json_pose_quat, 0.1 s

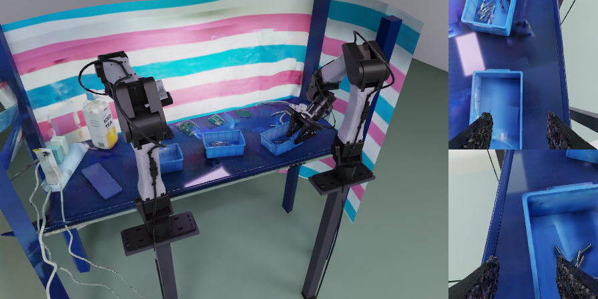R 186 -222 57, -12 71 -69, 99 11 -5, 45. L 233 235 193, -3 -56 -83, -100 5 0, 43. Camera -679 386 842, 72 -29 -63, -37 -93 1
{"right": {"position": [0.186, -0.222, 0.057], "rotation": [0.308, -0.620, -0.679, -0.244], "gripper": 0.045}, "left": {"position": [0.233, 0.235, 0.193], "rotation": [0.211, 0.658, -0.694, 0.201], "gripper": 0.043}}

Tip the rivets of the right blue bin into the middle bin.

{"right": {"position": [0.196, -0.218, 0.039], "rotation": [0.287, -0.614, -0.689, -0.256], "gripper": 0.044}, "left": {"rotation": [0.212, 0.658, -0.694, 0.201], "gripper": 0.044}}
